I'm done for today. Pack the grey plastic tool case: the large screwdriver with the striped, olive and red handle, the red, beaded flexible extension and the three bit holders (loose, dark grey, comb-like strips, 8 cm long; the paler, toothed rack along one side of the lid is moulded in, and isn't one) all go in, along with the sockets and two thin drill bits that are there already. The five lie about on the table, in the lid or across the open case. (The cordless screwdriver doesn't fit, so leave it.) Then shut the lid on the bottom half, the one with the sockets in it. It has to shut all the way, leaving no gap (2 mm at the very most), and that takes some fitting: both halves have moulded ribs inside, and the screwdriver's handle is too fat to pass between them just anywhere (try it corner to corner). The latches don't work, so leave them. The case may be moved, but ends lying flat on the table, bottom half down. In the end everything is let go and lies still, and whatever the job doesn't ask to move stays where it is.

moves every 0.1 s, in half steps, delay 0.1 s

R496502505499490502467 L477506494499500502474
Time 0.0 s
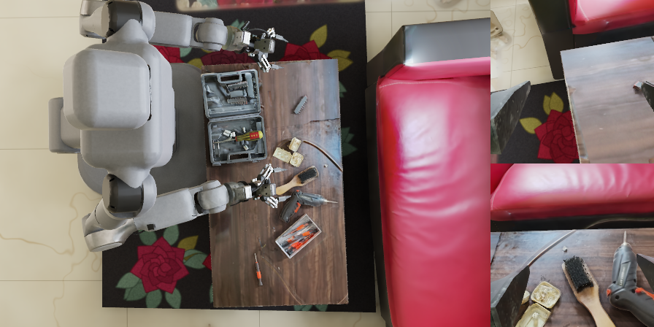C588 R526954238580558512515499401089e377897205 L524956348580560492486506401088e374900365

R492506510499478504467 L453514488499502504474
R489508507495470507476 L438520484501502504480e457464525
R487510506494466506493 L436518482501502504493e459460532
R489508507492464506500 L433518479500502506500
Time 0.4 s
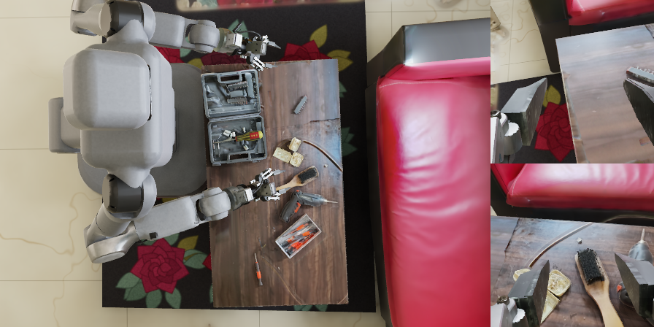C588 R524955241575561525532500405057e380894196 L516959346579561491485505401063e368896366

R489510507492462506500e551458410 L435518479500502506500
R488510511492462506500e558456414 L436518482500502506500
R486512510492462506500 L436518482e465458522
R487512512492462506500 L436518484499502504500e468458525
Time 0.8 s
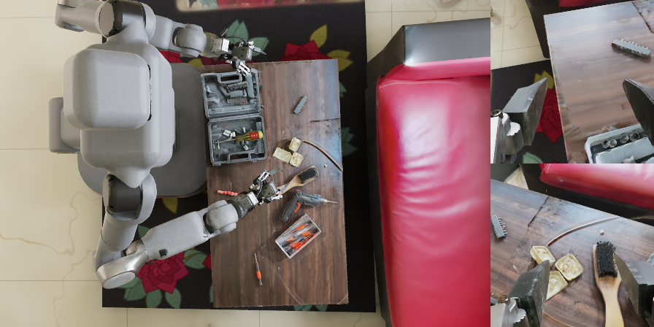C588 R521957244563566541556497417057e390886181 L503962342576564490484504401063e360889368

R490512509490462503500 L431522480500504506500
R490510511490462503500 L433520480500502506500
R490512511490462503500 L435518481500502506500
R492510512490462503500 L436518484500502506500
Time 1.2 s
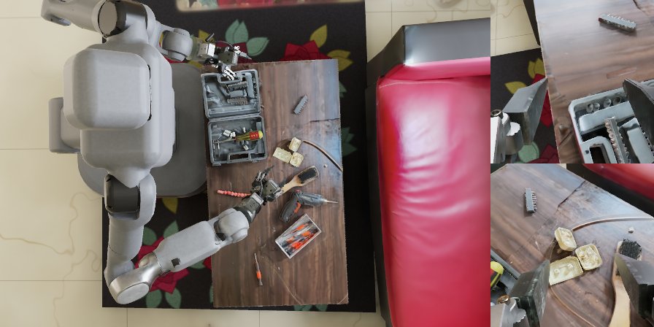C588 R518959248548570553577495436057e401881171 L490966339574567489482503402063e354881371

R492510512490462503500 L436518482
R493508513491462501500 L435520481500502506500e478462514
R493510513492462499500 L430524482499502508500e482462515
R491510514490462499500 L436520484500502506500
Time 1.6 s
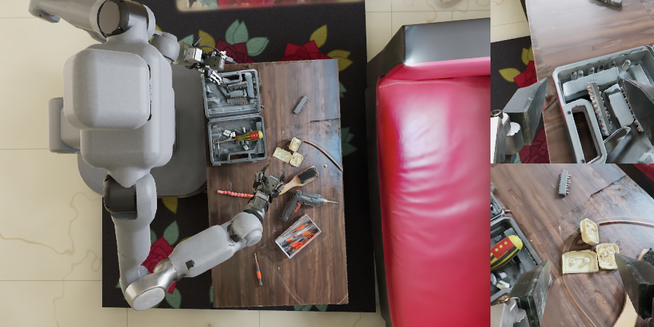C588 R515961252530574560592494461057e413879168 L478969335571569488481502402063e349873371

R491510514489464500500 L436522484
R492508516492464499500 L460514492
R494508517492462497500 L482510498
R491508518492462497500
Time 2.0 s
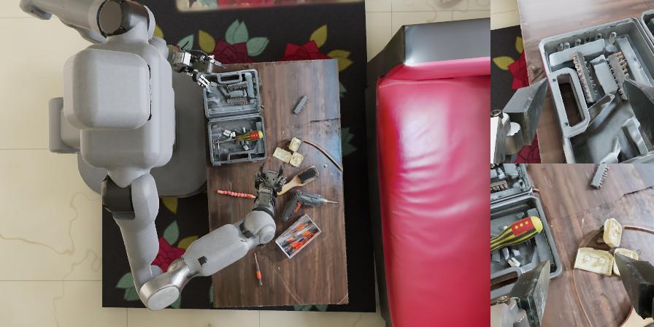C588 R512963255514578561599492488057e423879168 L468972333570571487480502402063e346868372

R493508519492462497500
R491508520492462497500
R493508521493464495500
R491508520493464495500 Le505500510
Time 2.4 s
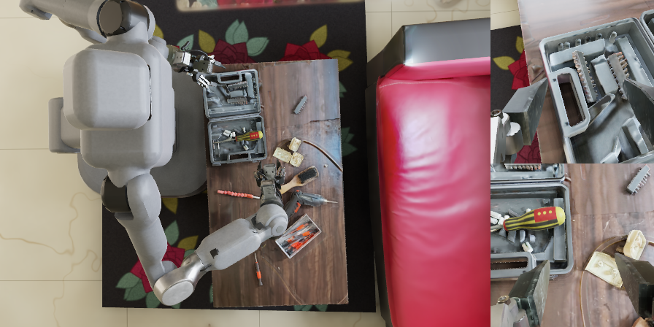C588 R509965259498582558598490517057e433881171 L468972333570571487480502402063e346868372

R489510519491462495500 Le504500512
R490508522494462494500
R489508524494462494500
R489510519494462494500e552494516
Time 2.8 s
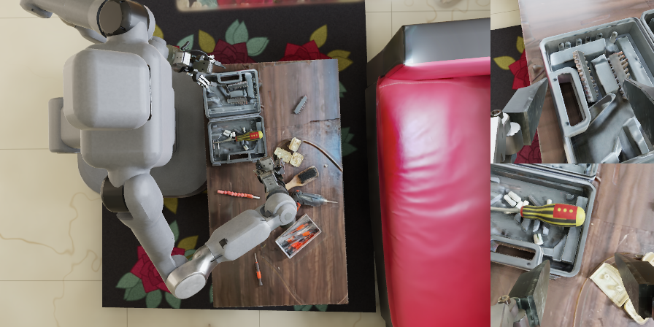C588 R506968263486585551589488544057e441883175 L468972333570571487480502402063e346868373

R488508523496462494500e554490515
R488512517494462494500
R487512519494462494500
R486514521496462492500
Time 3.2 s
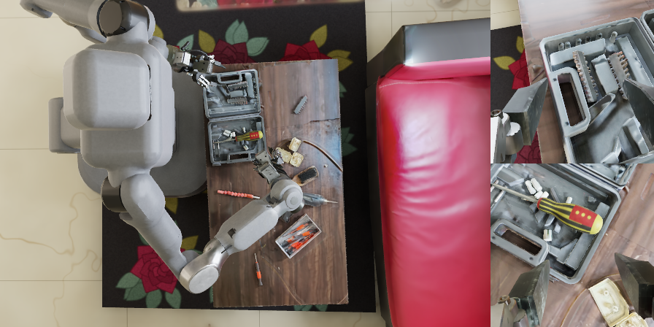C588 R502970267477588542573487567057e450882179 L468972333570571487480502402063e346868373

R488514523496462492500e546488519
R486516521496462492500e550482515
R488516517497460490500
R485518518497460490500
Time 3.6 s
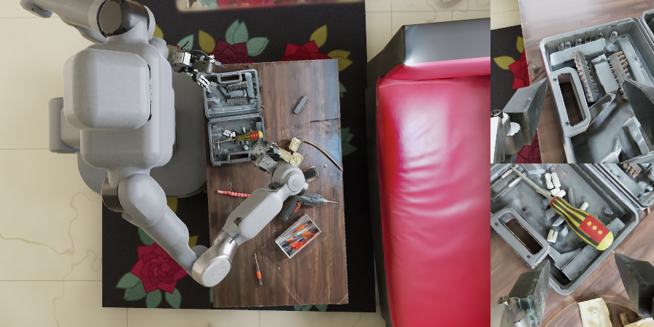C588 R499973271472590533551485585057e459882183 L468972333570571487480502402063e346868373

R482520521498462493500
R484520522500462494500e543484522
R485522518499464491500e547476517
R494514504498476493500
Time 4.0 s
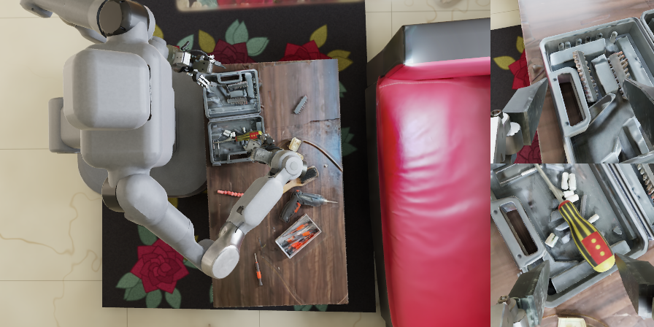C588 R496977275470592525525483595057e465881188 L468972333570571487480502402063e346868373

R491510507499480496500
R495512509499480496500
R491512514501480496500e531482513
R494510511501484496500e533474508
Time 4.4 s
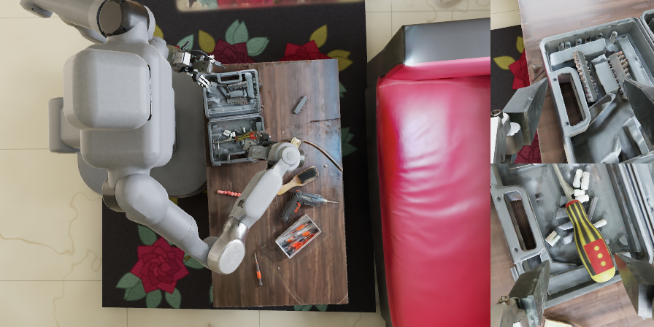C588 R493979277470593520510482598057e469880190 L468972333570571487480502402063e346868373

R496510501498484495500
R494512504499484496500
R492510510501484498500
R495508507501488498500e522484510
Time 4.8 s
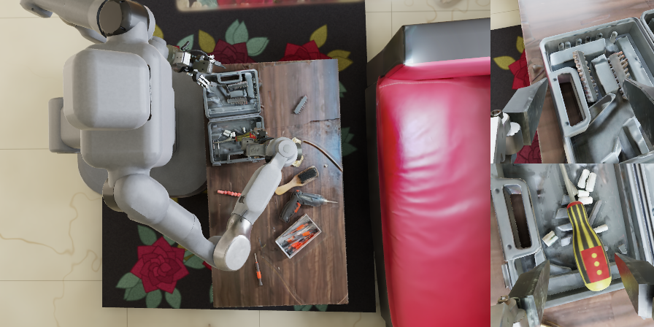C588 R492982278470594517498482598057e473877192 L468972333570571487480502402063e346868373

R499504504e520482505
R504502495
hold
hold
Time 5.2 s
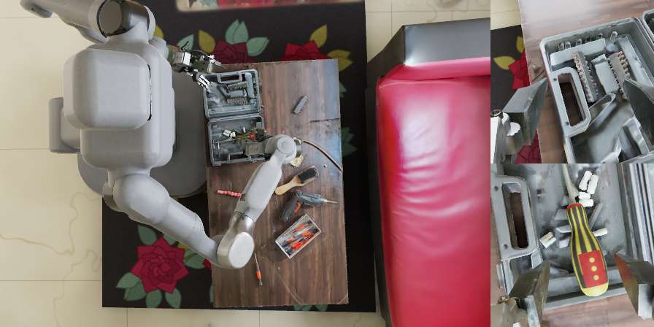C588 R492982279470594516494482598057e476875193 L468972333570571487480502402063e346868373

hold
R499502504494496500500
R497506509488492498500
R494510517484488497500
R495514515482488496500e545486554
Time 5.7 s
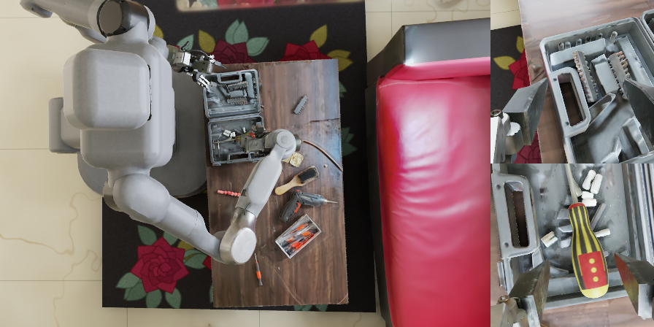C588 R491983279471595509490488599057e478876197 L468972333570571487480502402063e346868373

R495522515484490497500e546482556
R500528506484490497500
R499534504492494499500
R499536504
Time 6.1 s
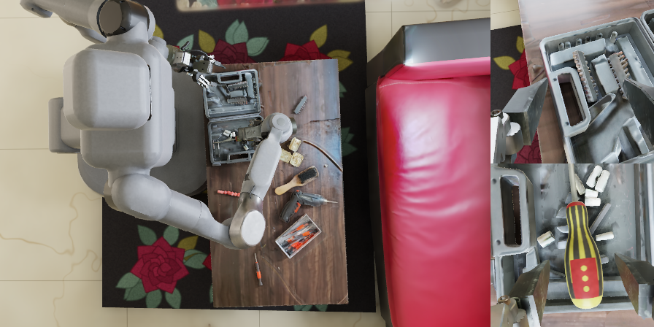C588 R490988282473596497483498599057e485875207 L468972333570571487480502402063e346868373

R497534497e510496519
R495528496e515490518
R502514494496498499460
R503504497498500499460
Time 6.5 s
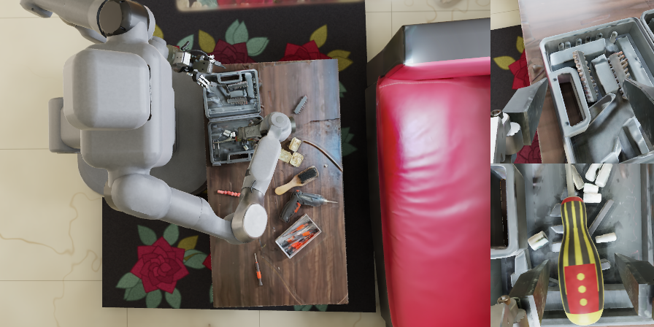C588 R490994282472596497483498598051e486875210 L468972333570571487480502402063e346868373

R502500501500500500460
R503500499500500500468
R503500499500500500468
R503500499500500500468
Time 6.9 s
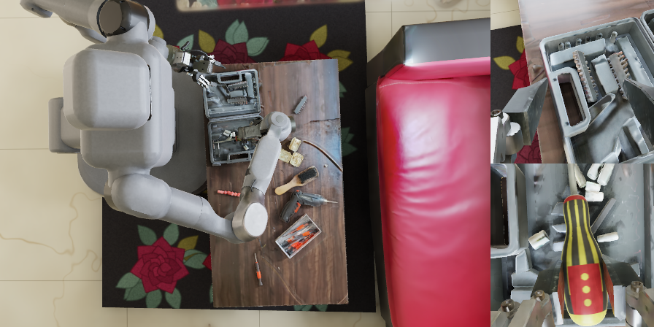C588 R490994282472596496482499598032e486874211 L468972333570571487480502402063e346868373

R501476498
R501452498
R503434503
R502428507
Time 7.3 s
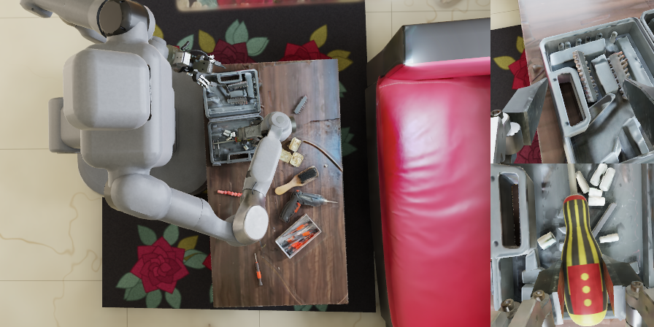C588 R490989281472596496483499599032e487872209 L468972333570571487480502402063e346868373

R502456505e518464491
R502484505e513478500
hold
R495498502
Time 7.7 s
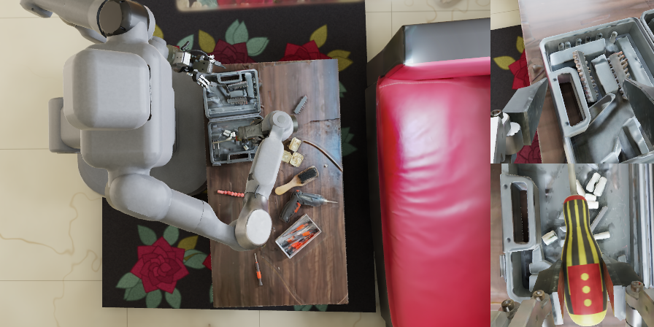C588 R491981282473596496483499599032e489867206 L468972333570571487480502402063e346868373

R497498503
R497498503
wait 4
R496500499500510500490
R494500498500520500490
R491500495499530502490
R489500496499534502490e488496473
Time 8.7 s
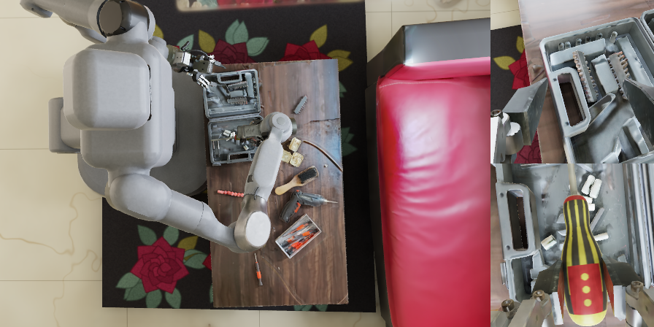C588 R490981282472596499492499600032e489867204 L468972333570571487480502402063e346868373

R489500494501538503490e485496469
R490500492501538503490
R491500490499538502490
R487500495501538503490
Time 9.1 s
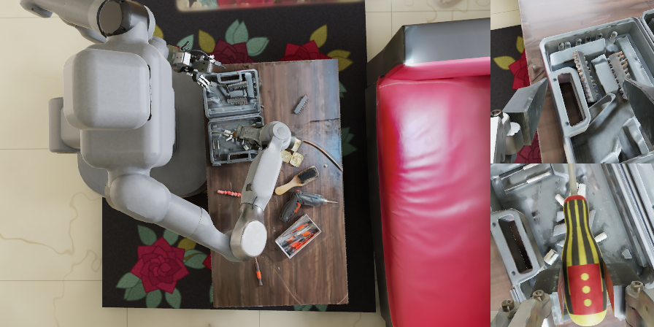C588 R488981281472596506520499598032e485867198 L468972333570571487480502402063e346868373

R487500495501540503490
R487502493501540503490
R487502495501538503490
R487502495501538503490
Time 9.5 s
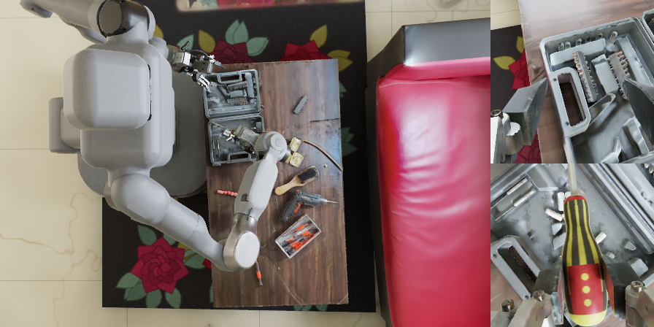C588 R486981280473595515546499589032e480868191 L468972333570571487480502402063e346868373

R487502495501538503490
R486502493501540503490
R486504493502540501490
R486504493504538501490
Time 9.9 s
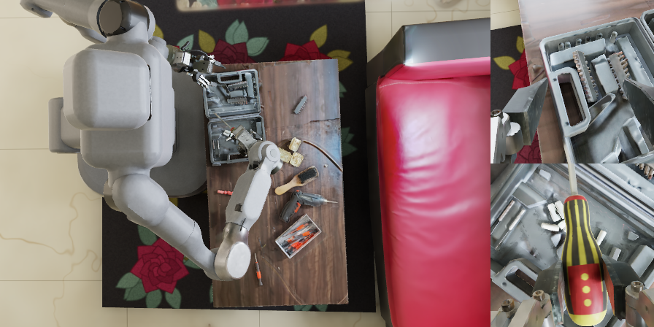C588 R485982279478595523570499572032e473869184 L468972333570571487480502402063e346868373

R485504495503538503490
R486504493501540503490
R485504495502538501490e445518470
R483504494502538501490e442518471
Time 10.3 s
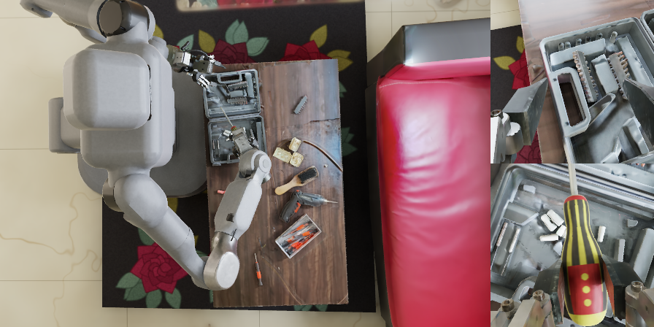C588 R483982278485594530587499549032e464871178 L468972333570571487480502402063e346868373

R482504496503540503490
R483504494503538503490
R486506493502538501490
R484504492502540501490
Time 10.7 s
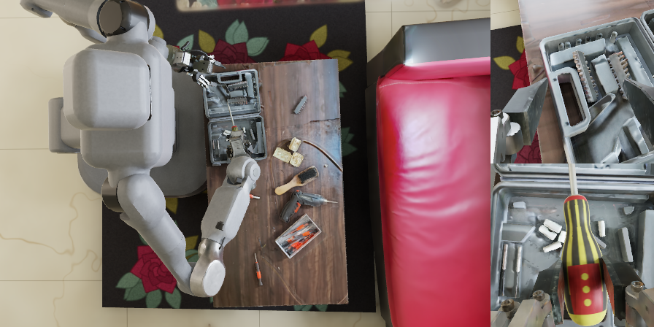C588 R481983277493594535597499523032e454874173 L468972333570571487480502402063e346868373

R481504493502538501490
R483504494502538501490
R482504496502538501490
R481506493502538501490
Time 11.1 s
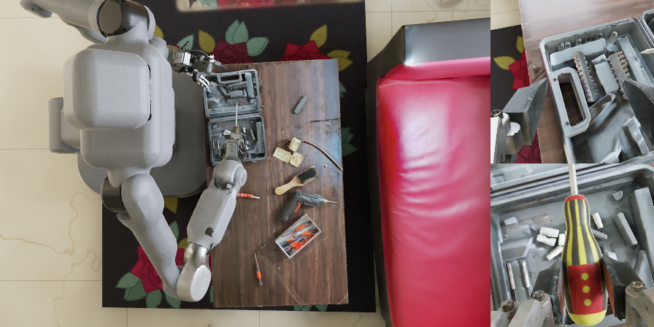C588 R479984276504593537600498494032e444876170 L468972333570571487480502402063e346868373

R481506493502538501490
R482506491502538501490
R482506491502536501490
R481506493502538501490
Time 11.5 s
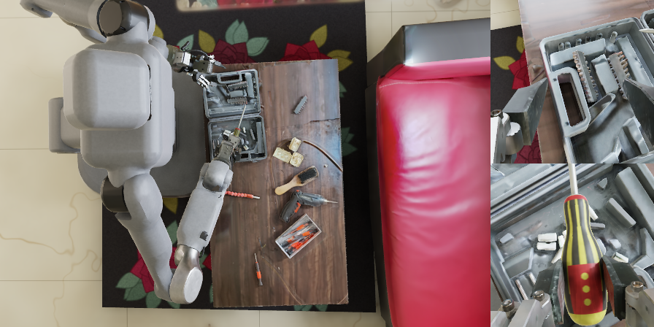C588 R477985274515592536594498466032e437876168 L468972333570571487480502402063e346868373

R480504495502538501490e468512501
R479504499502538501490e475512504
R482504498500536500490
R478504501502536501490
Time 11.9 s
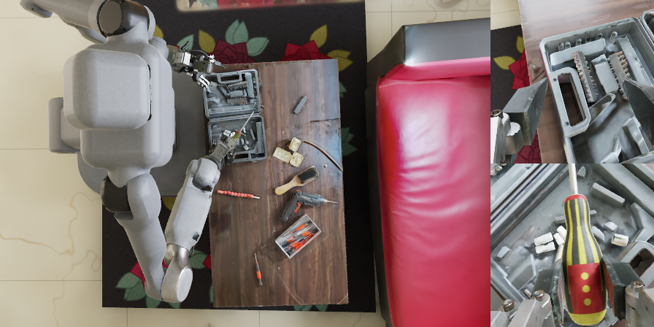C588 R474986272525592531581498441032e430879169 L468972333570571487480502402063e346868373

R483504500503534499490
R484504498503530499490e484512509
R489502500502516501490e503504503
R493502502
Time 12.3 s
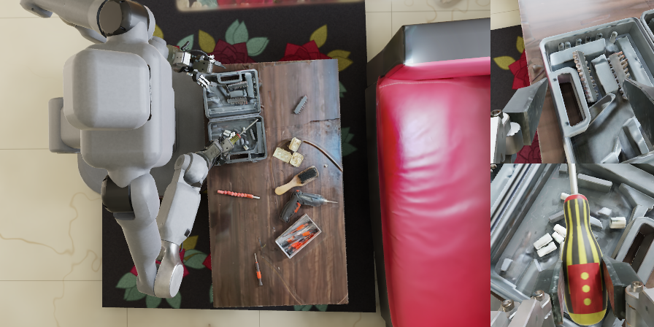C588 R471986272532591526565499424032e424883171 L468972333570571487480502402063e346868373

hold
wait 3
R501512498497500501490
R501524498497498503490
R501530498
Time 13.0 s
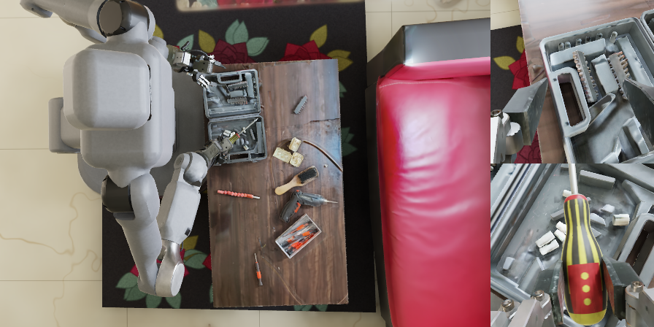C588 R471988272531592525565499424032e425883171 L468972333570571487480502402063e346868373

R501530496497500503490e529504508
R499528497e533502508
R505524498
R501522496
